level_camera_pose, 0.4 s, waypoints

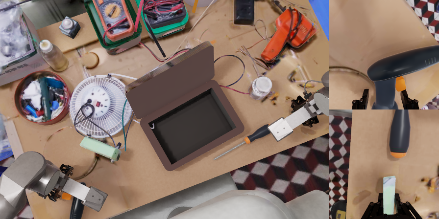R 385 1085 203, 0 100 0, -51 0 86, 21. L -282 1078 8, -5 99 -11, -42 -12 -90, 60. Camera 1097, 0 98 20, 100 0 0
R596771301500600500449500586021 L430770252495599489458488410060

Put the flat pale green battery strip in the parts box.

R596762301500600500449500586004
